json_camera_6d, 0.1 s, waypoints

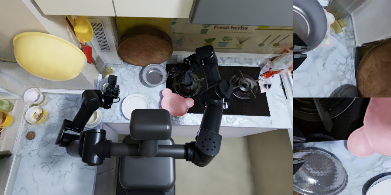R 176 -163 1205, -56 26 79, -82 -30 -48, 31. L -208 -71 1148, 6 -41 91, 97 22 3, 9. Camera 1172, 0 -33 -95
{"right": {"position": [0.176, -0.163, 1.205], "rotation": [-0.112, 0.918, -0.381, -0.823, -0.301, -0.482], "gripper": 0.031}, "left": {"position": [-0.208, -0.071, 1.148], "rotation": [0.214, -0.884, -0.415, 0.975, 0.220, 0.034], "gripper": 0.009}}

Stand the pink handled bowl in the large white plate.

{"right": {"position": [0.176, -0.164, 1.205], "rotation": [-0.115, 0.917, -0.382, -0.820, -0.304, -0.484], "gripper": 0.032}, "left": {"position": [-0.206, -0.077, 1.135], "rotation": [0.211, -0.879, -0.427, 0.975, 0.217, 0.035], "gripper": 0.000}}
